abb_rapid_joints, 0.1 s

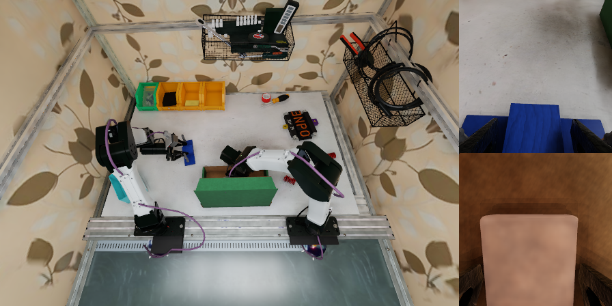R joints 54 109 64 -41 -14 -67, 166 -3 17, -15 21 -97, 85 52 -2, 70. L joints 15 124 65 -40 69 97, 356 239 44, 20 -91 -36, -98 -22 3, 55. Camera -114 -4 840, 49 3 -87, 0 -100 -4
T_ROB_R: MoveAbsJ [54.2,108.9,64.3,-40.6,-14.3,-66.6], vmax, fine, tool0;
T_ROB_R: g_MoveTo 69.7;
T_ROB_L: MoveAbsJ [14.5,124.1,65.2,-39.6,69.2,97.1], vmax, fine, tool0;
T_ROB_L: g_MoveTo 55.1;

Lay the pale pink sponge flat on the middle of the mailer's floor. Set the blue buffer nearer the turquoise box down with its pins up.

T_ROB_R: MoveAbsJ [53.8,106.3,66.8,-45.4,-14.2,-66.5], vmax, fine, tool0;
T_ROB_L: MoveAbsJ [16.2,121.4,67.1,-46.5,67.9,99.5], vmax, fine, tool0;
T_ROB_L: g_MoveTo 55.4;
